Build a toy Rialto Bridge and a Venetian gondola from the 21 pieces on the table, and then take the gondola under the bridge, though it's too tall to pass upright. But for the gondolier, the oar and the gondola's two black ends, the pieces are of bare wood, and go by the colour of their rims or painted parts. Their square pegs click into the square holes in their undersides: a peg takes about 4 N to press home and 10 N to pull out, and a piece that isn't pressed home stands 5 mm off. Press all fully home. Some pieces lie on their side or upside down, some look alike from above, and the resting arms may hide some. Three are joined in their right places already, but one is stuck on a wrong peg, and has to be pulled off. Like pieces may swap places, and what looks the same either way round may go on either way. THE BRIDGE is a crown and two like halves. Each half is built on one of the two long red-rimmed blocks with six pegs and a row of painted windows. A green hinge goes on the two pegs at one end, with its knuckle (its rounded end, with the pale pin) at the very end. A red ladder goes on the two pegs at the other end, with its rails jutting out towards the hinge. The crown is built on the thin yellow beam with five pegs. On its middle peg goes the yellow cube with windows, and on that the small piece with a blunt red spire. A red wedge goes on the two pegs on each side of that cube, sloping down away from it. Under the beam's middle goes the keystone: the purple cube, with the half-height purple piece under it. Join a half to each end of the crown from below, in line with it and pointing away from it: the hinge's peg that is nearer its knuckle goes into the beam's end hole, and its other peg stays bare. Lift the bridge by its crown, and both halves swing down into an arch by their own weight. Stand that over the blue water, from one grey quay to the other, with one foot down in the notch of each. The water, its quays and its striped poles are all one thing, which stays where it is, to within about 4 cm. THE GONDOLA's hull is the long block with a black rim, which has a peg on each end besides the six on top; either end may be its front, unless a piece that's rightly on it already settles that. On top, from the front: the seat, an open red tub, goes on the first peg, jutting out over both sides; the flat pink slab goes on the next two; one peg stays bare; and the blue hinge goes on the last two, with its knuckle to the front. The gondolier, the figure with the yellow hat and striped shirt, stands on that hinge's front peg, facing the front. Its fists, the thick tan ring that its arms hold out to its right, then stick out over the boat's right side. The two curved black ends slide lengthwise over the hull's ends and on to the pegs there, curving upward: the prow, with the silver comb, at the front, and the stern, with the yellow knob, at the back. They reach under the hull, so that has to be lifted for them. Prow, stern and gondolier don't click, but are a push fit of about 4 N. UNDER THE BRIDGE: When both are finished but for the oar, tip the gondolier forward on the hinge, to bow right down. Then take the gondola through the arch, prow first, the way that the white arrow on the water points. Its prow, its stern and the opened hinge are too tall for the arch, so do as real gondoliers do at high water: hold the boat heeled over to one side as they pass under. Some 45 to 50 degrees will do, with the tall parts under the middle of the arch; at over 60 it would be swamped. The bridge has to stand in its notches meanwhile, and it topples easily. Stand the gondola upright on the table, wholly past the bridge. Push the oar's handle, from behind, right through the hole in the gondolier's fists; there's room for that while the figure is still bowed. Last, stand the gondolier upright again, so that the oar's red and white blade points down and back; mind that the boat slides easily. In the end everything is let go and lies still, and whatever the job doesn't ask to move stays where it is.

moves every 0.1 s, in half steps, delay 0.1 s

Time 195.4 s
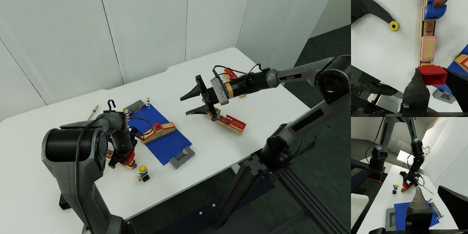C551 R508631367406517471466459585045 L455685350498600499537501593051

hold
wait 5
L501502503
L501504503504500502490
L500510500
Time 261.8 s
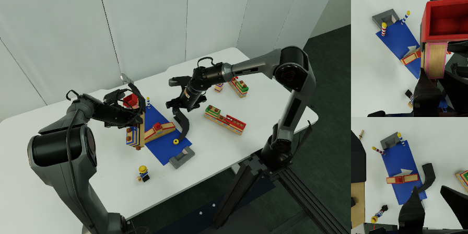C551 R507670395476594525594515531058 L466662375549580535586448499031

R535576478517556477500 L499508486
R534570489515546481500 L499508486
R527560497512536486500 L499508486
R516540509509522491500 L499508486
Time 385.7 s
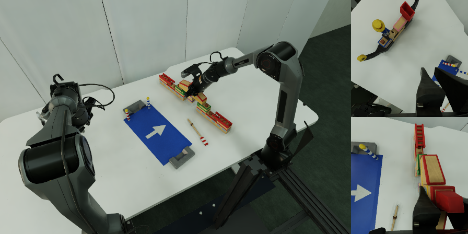C551 R521682437469586542576495565031 L419655365482596521534486593025

R638666361444504451490
R636668351437504452490
R627668346432500454490
R620666342429498454490
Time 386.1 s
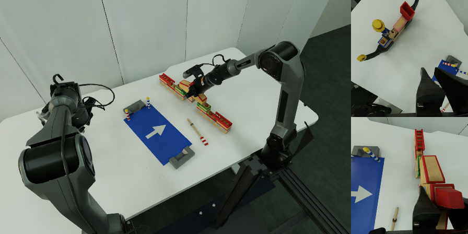C551 R521682437463582544575499566031 L419655365482596521534486593025

R612666338426496455490
R605664334423494458490
R601662336418492458490
R595658338417490457490
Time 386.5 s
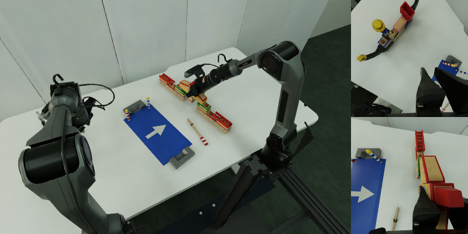C551 R521682437460581543575502566031 L419655365482596521534486593025

R598656342415492451490
R602656346416494445490
R605656350421496441490
R609654355427496437490
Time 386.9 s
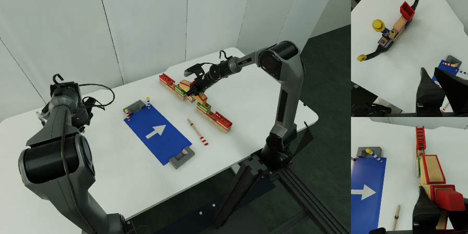C551 R521682437462585537575505566031 L419655365482596521534486593025

R614656355434498437490
R619656358441500436490
R620656356443498442490
R621656354444500449490
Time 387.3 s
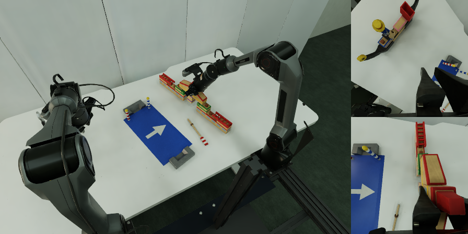C551 R521682437467587536575501566031 L419655365482596521534486593025

R612648361445500454490
R606638369448500458490
R598628378450500459490
R591618388451500460490
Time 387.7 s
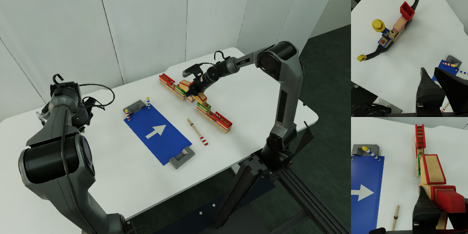C551 R521682437465585539575500566031 L419655365482596521534486593025

R583610395454500463490
R575600404457500465490
R568590414463500468490
R561580422467500473490
R554574431470500475490
R547568439473500478490
R540558447477500480490
R533548456481500485490
R525538466484500487490
R519528474489500492490
R512520482492500493490
R507512488495500497490
R503510490495500497490
R501504494498500499490
R501506494
R501506494
R501506494
R501506494
R501506494
R501506494
R501506494
R503506495
R503506495
R503506495
R503506495
R503506495
R503506495
R502502496
R501498498500500500490
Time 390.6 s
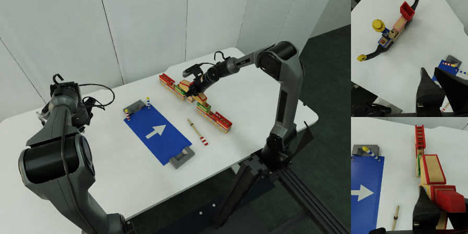C551 R521682437465585539575500566031 L419655365482596521534486593025

R504496497
R507494495
R508496493499498497490
R512496491
R510496490
R508496489
R508496490497500496490
R506496489
R507496492
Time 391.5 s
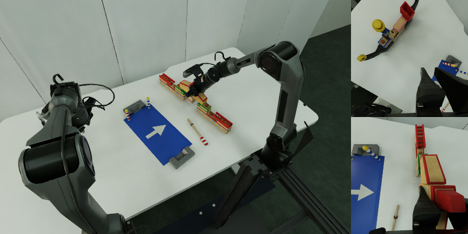C551 R521682437465585540575500566031 L419655365482596521534486593025

R507496492
R507496492
R507496492
R507496492
R507496492
R507496492
R507496492
R507496492
R507498492
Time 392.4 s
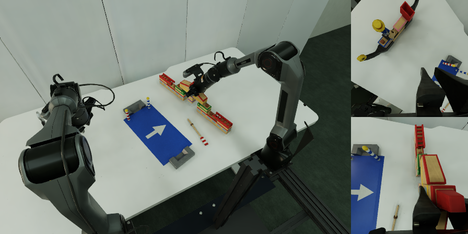C551 R522682437466585540575500566031 L419655365482596521534486593025

R506498494
R505498496
R503496495
R503496495
R503496495
R503496495
R502496496
R502496496
R502496496
R502496496
R502496496
R502496496
R502496496
R502498496
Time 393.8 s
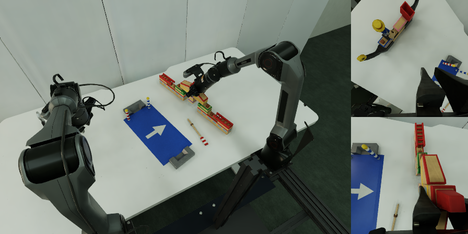C551 R522682436467586539576500566031 L419655365482596521534486593025

hold
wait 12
R496498498499500502490
R496498498
R495498497496498503490
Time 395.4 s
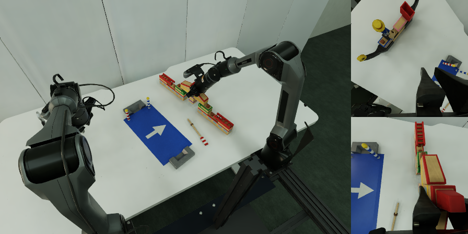C551 R523682436467586538575500566031 L419655365482596521534486593025

R496498498
hold
R500498504
R500498504
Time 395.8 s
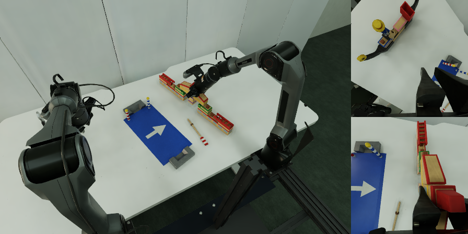C551 R522682435466586537574501567031 L419655365482596521534486593025

R500498504
R500498504
R501500507
R501500507
R501498507
R500498504
R499498506
R499500506
R502498505
R500498504
R501500507
R501498507
R500498504
R499498506
R499498506
R499500506
R500500504
R499498506
R501498507
R501500507
R499500506
R499498506
R501498507
R501500507
R499498506
R499498506
R499498506
R499500506
R499498506
R499498506
R500500504
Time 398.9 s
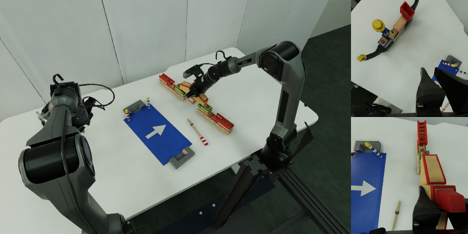C551 R522682435466587536574501567031 L419655365482596521534486593025

R501500507
R499500506
R499500506
R499500506
R499500506
R501500507
R501498507
R501498507
R499500506
R500500504
R500500504
R499500506
R499500506
R500500504
R499500506
R501500507
R501500507
R499500506
R499500506
R500500504
R499498506
R499500506
R501500507
R501500507
R499500506
R500500504
R499500506
R499500506
R499500506
R499500506
R501500507
R501500507
R500500504
R500498504
R500500504
R500500504
R500500504
R500498504
R500500504
R500500504
R500500504
R497498505
R497498505
R500498504
R498498504
R497498505
R499498506
R499500506
R501500507502502501490
R501498507
R502498508
R501498507
R501500507
R501498507
R501498507
R501500507
R501500507
R501498507
R501498507
R501498507
R502498508
R501498507
R501500507
R501498507
R501498507
R501500507
R501498507
R501500507
R501500507
R501498507
R501498507
R501500507
R501500507
R501498507
R501498507
R501500507
R501500507
R501500507
R501498507
R501498507
R501500507
R501500507
R501498507
R501498507
R501498507
R501498507
R501498507
R500498504
R500498504
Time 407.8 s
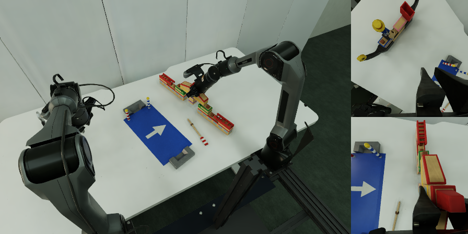C551 R522682435466587536575502566031 L419655365482596521534486593025

hold
R498498504
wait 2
R499502502
R500504500501500498490
R504510497499500497490
R507516492496500495490
R508522486494500494490
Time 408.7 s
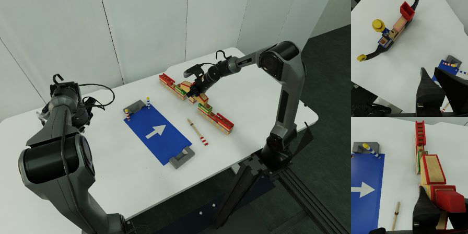C551 R523682435466587537575501566031 L419655365482596521534486593025

R511528483492500493490
R513532480490500492490
R515538476487500491490
R514536478489500492490
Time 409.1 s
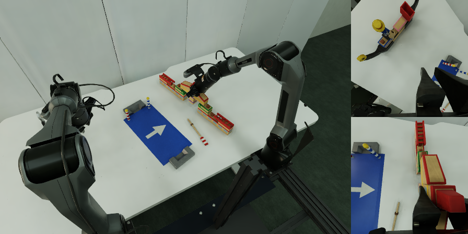C551 R522682435467587537575501566031 L419655365482596521534486593025

R513536480489498492490
R512536482489500492490
R511534483489500492490
R509534484489500492490
R508534486490500492490
R507532488490500492490
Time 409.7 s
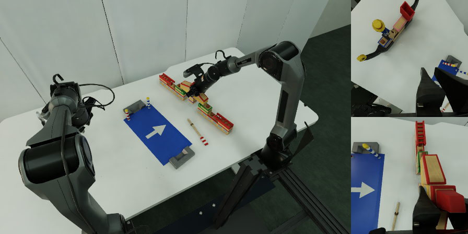C551 R522682436467587537575501566031 L419655365482596521534486593025

R507532488490500492490
R507532488490500492490
R508530486490500492490
R508530486490500492490
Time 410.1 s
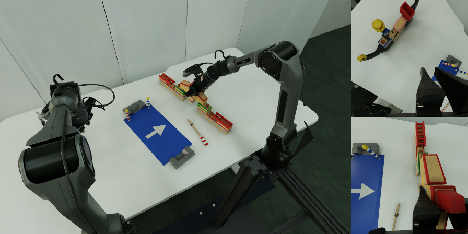C551 R522682436467587537575501566031 L419655365482596521534486593025

R509532484490500492490
R510532482490498492490
R511532481490498492490
R512532482490498492490
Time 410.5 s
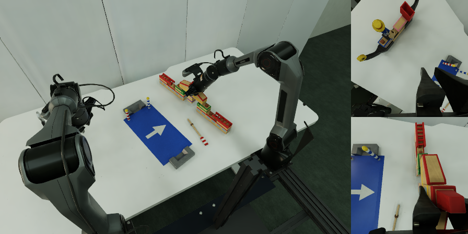C551 R521682437467587537576501565031 L419655365482596521534486593025

R513532480490498492490
R512532479490498492490
R512532479490500492490
R513532480490500492490
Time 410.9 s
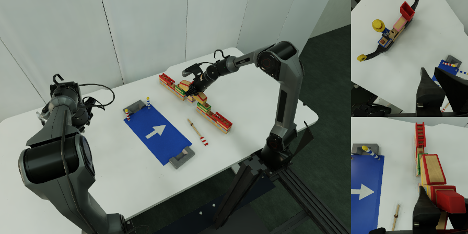C551 R521682437467587537575501566031 L419655365482596521534486593025

R512532479490500492490
R512532479490498492490
R512532479490498492490
R512532479490498492490
R512532479490498492490
R512532479490498492490
R513532480490498492490
R512532479490498492490
R512532479490500492490
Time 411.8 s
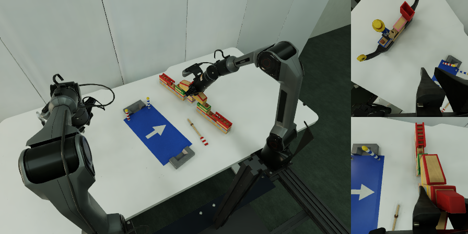C551 R521682437467587537575501566031 L419655365482596521534486593025

R513532480490500492490
R512532479490500492490
R512530479490498492490
R512532479490498492490
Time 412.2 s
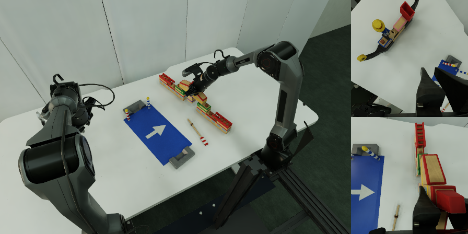C551 R521682437467587537576501565031 L419655365482596521534486593025

R512532477490498492490
R513532475489498492490
R514536471489498492490
R515536469488498489490
R515538465488498489490
R516540463485498490490
R518542462486498488490
R519542460486498488490
R519542460485498490490
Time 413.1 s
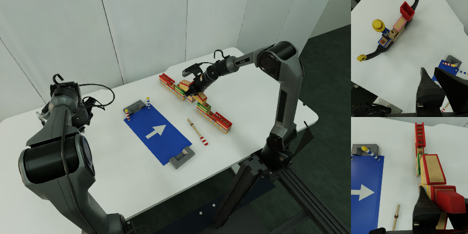C551 R521682437467587537576501565031 L419655365482596521534486593025

R519542460486498488490
R519542460485498490490
R519542460485498490490
R519542460484498487490
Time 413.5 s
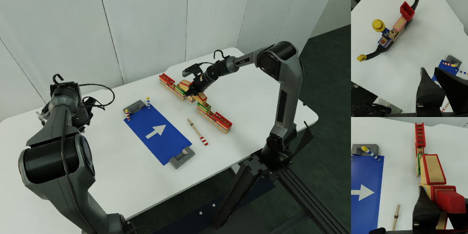C551 R521682437467586538576501565031 L419655365482596521534486593025

R518542462484498487490
R518542462483498489490
R517540464485498490490
R517540464486498488490
R516538463487498491490
R516536463487498491490
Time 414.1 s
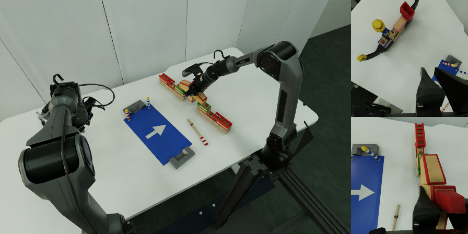C551 R521682437467586538576501565031 L419655365482596521534486593025

R515534465487498491490
R513532464487498491490
R513532464489498492490
R513530464489498492490
R513530464489498492490
R513530464489498492490
R513530464489498492490
R512530466489498492490
R512530466489498492490
R512530466489498492490
R512530466489498492490
R512530466489498492490
R512530466489498492490
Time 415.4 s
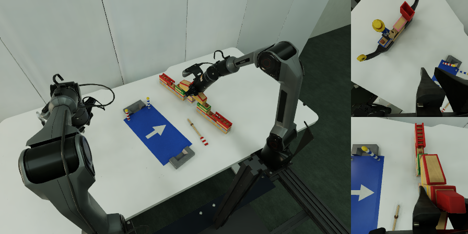C551 R521682437466586538576501565031 L419655365482596521534486593025

R511528467489496492490
R511526472490498492490
R512526474490498492490
R512526474490498492490
R512526474490498492490
R512526474490498492490
R512524477490500492490
R512524477490500492490
R513520480492500493490
R515518481491500495490
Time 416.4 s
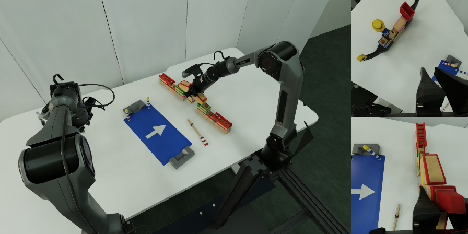C551 R521682436466586538575501566031 L419655365482596521534486593025

R514518483491500495490
R515516485494500494490
R515516485493502496490
R514516487493502496490
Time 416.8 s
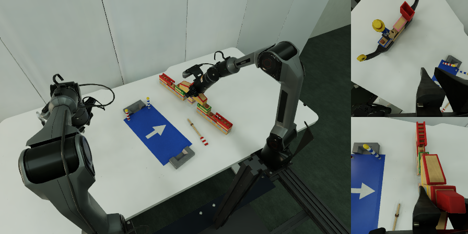C551 R521682436466586538575501566031 L419655365482596521534486593025

R512514486494502494490
R511514488494500494490
R511514488493502496490
R511514488493500496490
R511514488493500496490
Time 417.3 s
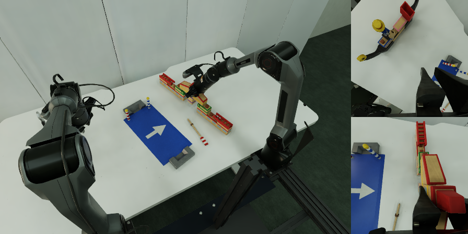C551 R521682436466586538575501566031 L419655365482596521534486593025

R511514488493502496490
R511514488494502494490
R511514488494502494490
R514518487494502494490
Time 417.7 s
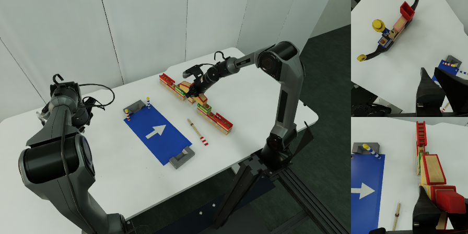C551 R521683436466586538576501566031 L419655365482596521534486593025

R516520484492500493490
R518528480489500492490
R521534478486500488490
R525540475484500487490
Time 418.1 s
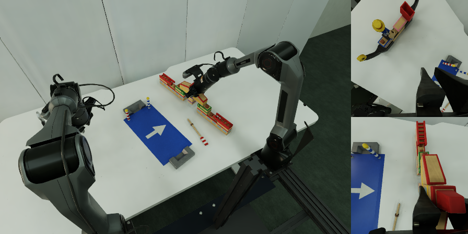C551 R522683435467587537575501566031 L419655365482596521534486593025

R529544472484500484490
R530546471482500483490
R533552468478500481490
R536558463478500479490
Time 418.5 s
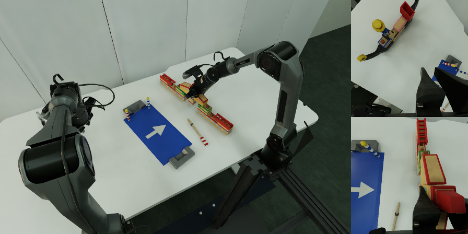C551 R522684435468588536575501566031 L419655365482596521534486593025

R540564460476500478490
R541564459476500478490
R541564459476500478490
R542564457476500478490
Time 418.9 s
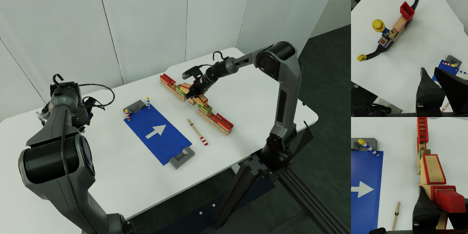C551 R522684435469588535576501566031 L419655365482596521534486593025

R541564459476500478490
R541562459478500479490
R541562459478500479490
R541562459478500479490
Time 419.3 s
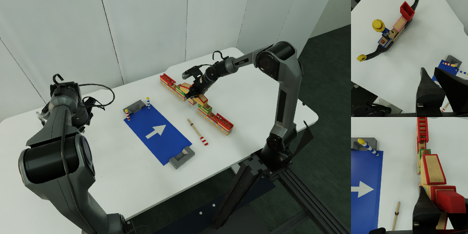C551 R522684435470589535576500566031 L419655365482596521534486593025

R540562460478500479490
R541562459478500479490
R541562459478500479490
R545566456478500479490
R546570454476500478490
R548574449474500477490
R553580445472502476490
R558586440470502475490
R562592433470502472490
R562594432468500471490
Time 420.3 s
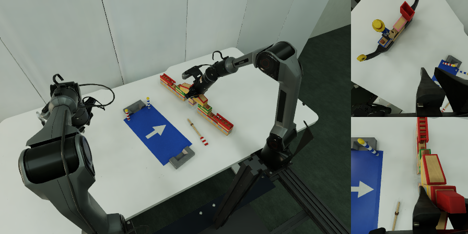C551 R522684435470589535576500565031 L419655365482596521534486593025

R566596429466502470490
R565592431466502470490
R563590430468500471490
R557580438470500475490
R550572445474502477490
R537556461480500482490
R525542475486500488490
R516524488492500493490
R504506500498502499490
R500500504500502500490
R496494507504500502490
R499496506
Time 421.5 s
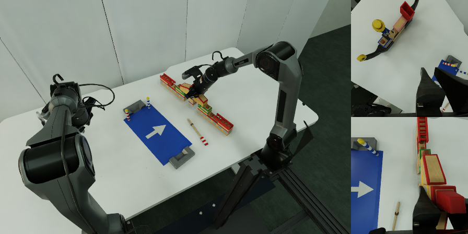C551 R522684435470589535576500565031 L419655365482596521534486593025

R502498505
R502498505
R502498505
R502498505
R502498505
R500498504
R500498504
hold
hold
R500498504
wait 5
R498494504
R495490504
R494480506503500504490
R491470509504500505490
R490456510506500506490
R489442512508500507490
R487426511508500507490
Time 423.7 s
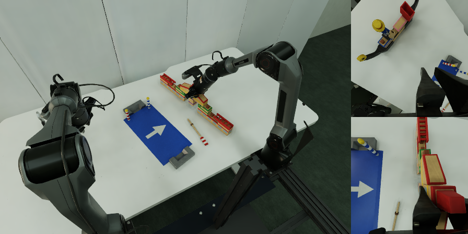C551 R522684435470589535576500565031 L419655365482596521534486593025

R485414515510500508490
R481400517512500511490
R477392517514498512490
R478386515512498511490
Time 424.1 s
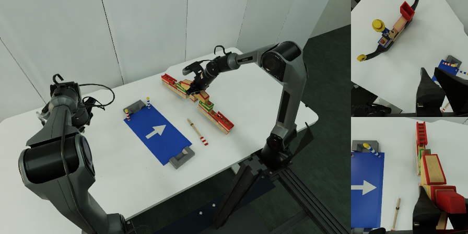C551 R523677435471589535576499565031 L419655365482596521534486593025

R479382514512498511490
R481380510509500512490
R483378507509500512490
R482378504509500512490
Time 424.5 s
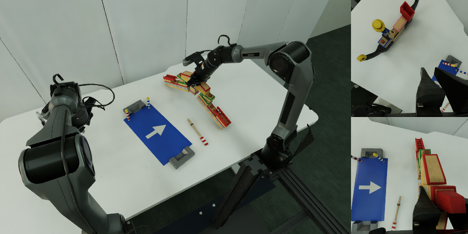C551 R523665436471589536576498565031 L419655365482596521534486593025

R483376502509498512490
R483376502509498512490
R482374499509498512490
R475380496509500512490
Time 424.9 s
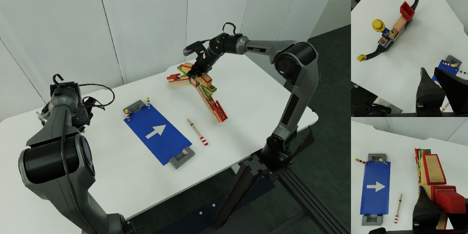C551 R523653436472589536576498565031 L419655365482596521534486593025

R467384489511500513490
R453400477510498515490
R444412469510498515490
R433426459510496515490
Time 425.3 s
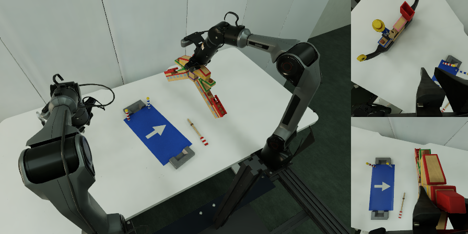C551 R520644434471589536576499565031 L419655365482596521534486593025

R424438452511496513490
R420446450509496512490
R418452450508498514490
R418454450507498513490
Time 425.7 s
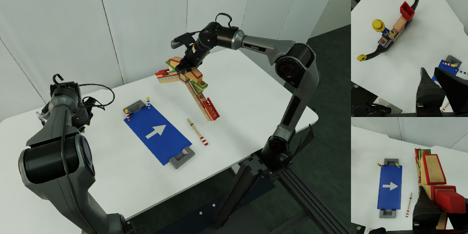C551 R510640426469588536575499566031 L419655365482596521534486593025

R419454449507500513490
R420452447507498513490
R421452448507498513490
R421452448507496513490
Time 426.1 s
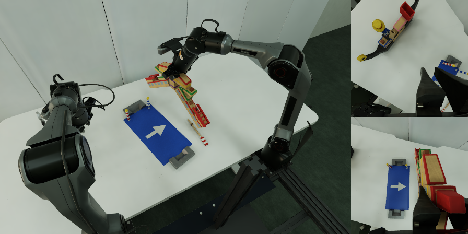C551 R498640417469588535575499567031 L419655365482596521534486593025

R421452448507494513490
R421452445507494513490
R421452445506494515490
R425454445506494515490
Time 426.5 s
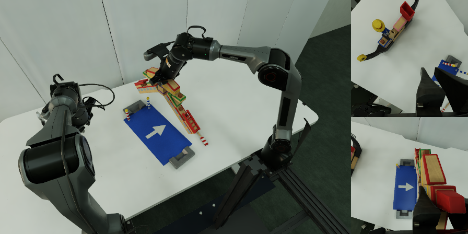C551 R485640407468588535573499569031 L419655365482596521534486593025

R429458446504496514490
R446472452504500514490
R460484456504504514490
R478496465505510512490
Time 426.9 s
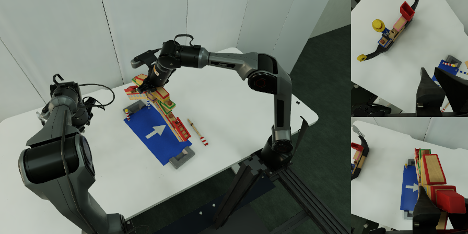C551 R478642400468588534572500569031 L419655365482596521534486593025

R486504472505512512490
R490498481504510514490
R490490485504506514490
R486474492505502516490
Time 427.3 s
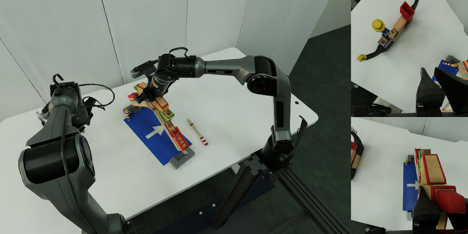C551 R478650395472589536577498564031 L419655365482596521534486593025

R483460493505498516490
R481454497505498516490
R482450495506496515490
R484450496506498515490
